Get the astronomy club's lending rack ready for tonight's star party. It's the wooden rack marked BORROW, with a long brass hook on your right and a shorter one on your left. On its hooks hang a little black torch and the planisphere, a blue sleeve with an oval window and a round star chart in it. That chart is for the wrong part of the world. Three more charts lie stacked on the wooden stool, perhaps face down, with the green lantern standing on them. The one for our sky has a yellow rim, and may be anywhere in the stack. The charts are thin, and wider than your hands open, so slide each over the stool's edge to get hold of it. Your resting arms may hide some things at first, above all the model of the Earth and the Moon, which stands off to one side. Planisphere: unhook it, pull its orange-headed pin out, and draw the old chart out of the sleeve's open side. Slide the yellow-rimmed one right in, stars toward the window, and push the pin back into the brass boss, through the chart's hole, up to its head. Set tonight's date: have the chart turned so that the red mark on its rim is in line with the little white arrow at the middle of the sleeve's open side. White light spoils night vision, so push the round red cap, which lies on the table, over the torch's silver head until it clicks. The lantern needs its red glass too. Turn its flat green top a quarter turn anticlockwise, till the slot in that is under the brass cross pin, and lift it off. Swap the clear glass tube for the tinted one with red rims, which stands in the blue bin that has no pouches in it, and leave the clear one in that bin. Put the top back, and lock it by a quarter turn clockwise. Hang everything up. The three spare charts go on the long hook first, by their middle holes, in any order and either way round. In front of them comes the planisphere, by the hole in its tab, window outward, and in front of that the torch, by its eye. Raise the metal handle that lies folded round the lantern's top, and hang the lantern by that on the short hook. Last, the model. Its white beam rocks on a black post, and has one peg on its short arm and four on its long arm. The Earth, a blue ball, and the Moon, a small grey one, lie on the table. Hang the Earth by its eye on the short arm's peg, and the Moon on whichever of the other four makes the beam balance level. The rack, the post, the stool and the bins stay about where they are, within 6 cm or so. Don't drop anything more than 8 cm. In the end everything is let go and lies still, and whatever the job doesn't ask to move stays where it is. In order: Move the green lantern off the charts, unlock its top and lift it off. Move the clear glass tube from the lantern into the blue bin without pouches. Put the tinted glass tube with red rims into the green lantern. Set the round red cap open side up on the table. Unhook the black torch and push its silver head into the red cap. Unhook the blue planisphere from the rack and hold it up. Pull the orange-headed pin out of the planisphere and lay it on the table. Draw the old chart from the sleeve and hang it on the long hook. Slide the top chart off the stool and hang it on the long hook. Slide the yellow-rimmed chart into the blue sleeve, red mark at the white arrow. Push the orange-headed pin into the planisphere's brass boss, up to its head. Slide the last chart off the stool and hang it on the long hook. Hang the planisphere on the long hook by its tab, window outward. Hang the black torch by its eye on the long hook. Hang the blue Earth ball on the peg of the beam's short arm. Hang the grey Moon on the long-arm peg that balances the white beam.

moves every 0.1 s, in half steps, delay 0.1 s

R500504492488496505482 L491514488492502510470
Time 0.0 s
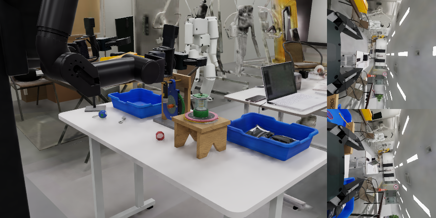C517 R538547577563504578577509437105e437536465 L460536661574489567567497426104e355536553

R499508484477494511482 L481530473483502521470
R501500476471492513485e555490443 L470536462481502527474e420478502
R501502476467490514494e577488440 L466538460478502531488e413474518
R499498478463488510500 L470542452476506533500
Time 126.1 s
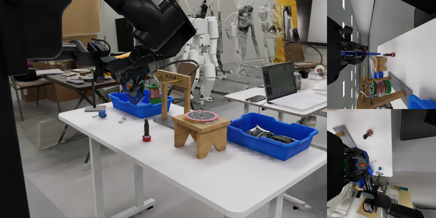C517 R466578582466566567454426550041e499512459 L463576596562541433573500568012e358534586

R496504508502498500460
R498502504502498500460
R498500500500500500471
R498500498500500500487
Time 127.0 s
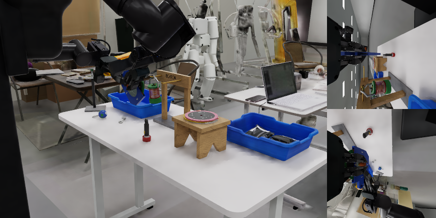C517 R466579583465565567454425549014e499513460 L463576596562541433574500568012e358534586

hold
R494500494
R489500489
R477500479
R469502470
R476512467494504500490
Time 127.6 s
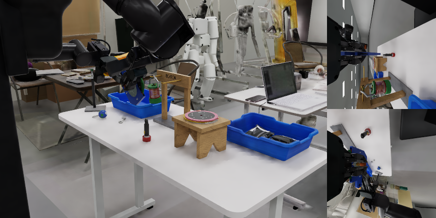C517 R463578580465565568455425548015e498513458 L463576596562541433574500568012e358534586

R488522469488506497490
R505538474478512497490
R517550475470518498490
R521556477468522498490
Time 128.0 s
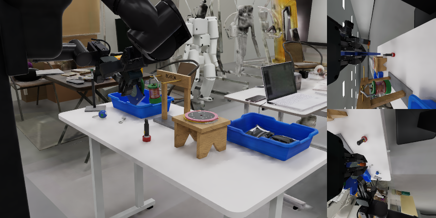C517 R462585574471574561457433560015e496513455 L463576596562541433573500568012e358534586

R521558475468522496490
R519558475468520496490
R521558477468520498490
R521558477468522498490
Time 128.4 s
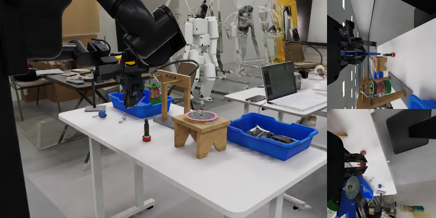C517 R467597568481587545466451580015e494517458 L463576596562541433573500568012e358534586

R523556477466522496490
R519556477466522496490
R521556481468520498490
R521556479468520498490
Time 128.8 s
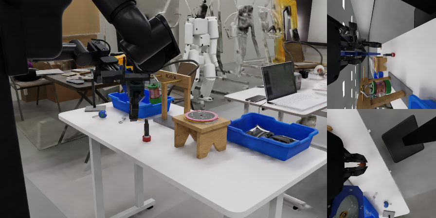C517 R472609561489596525479473594015e490522464 L463576596562541433573500568012e358534586

R527556479468522496490
R519556485472518497490
R514554491478514497490
R512544493484510497490
